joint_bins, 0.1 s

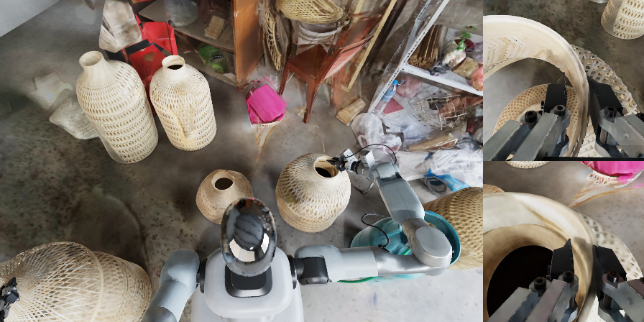R joints -62 -15 14 88 79 -9 -42, 524 -448 565, 61 47 -64, 62 -79 0, 14. L joints 15 84 59 -92 -107 21 52, -16 738 822, 62 46 -64, 59 -81 -1, 16. Camera -82 18 1651, 49 -1 -87, -3 -100 -1

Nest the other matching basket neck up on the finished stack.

128 128 128 128 128 128 128 0 122 125 134 121 132 122 120 0
